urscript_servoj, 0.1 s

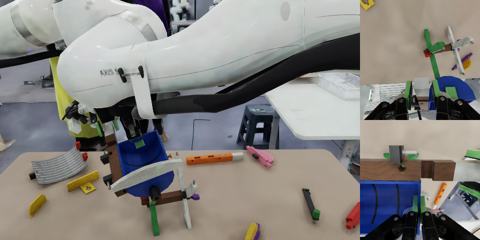R joints 48 19 8 -80 -23 101 -47, 458 91 245, 28 -16 -95, 92 33 22, 5. L joints -47 3 32 -100 -21 94 -24, 499 174 258, -20 -30 -93, 27 -93 24, 35. Camera -90 -28 567, 90 3 -44, 3 -100 -2
servoj([0.8414, 0.3387, 0.1396, -1.4047, -0.4076, 1.7567, -0.8119]) # right
rq_move(240) # right
servoj([-0.8264, 0.0506, 0.5629, -1.7434, -0.3648, 1.6437, -0.4219]) # left
rq_move(151) # left

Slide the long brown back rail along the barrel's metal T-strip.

servoj([0.8415, 0.3389, 0.1399, -1.4067, -0.4066, 1.7544, -0.8113]) # right
rq_move(254) # right
rq_move(153) # left
